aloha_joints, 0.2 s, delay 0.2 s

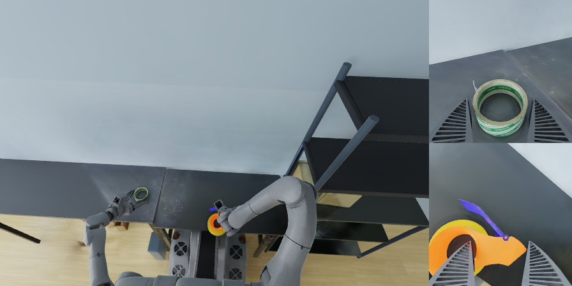R joints 44 -21 -147 -142 142 2 -53, 406 -108 88, 44 -4 -90, 52 -80 30, 91. L joints 101 27 -33 -101 -2 31 -58, 521 432 27, 75 -34 -57, -42 -91 0, 103. Camera -42 -37 1285, 62 1 -78, 4 -100 1
[1.755, 0.469, -0.577, -1.761, -0.038, 0.542, -1.011, 0.86, 0.765, -0.361, -2.572, -2.485, 2.481, 0.030, -0.918, 0.76]

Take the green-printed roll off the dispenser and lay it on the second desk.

[1.818, 0.478, -0.655, -1.845, -0.065, 0.587, -1.054, 1.00, 0.793, -0.368, -2.649, -2.468, 2.445, 0.056, -0.774, 0.43]
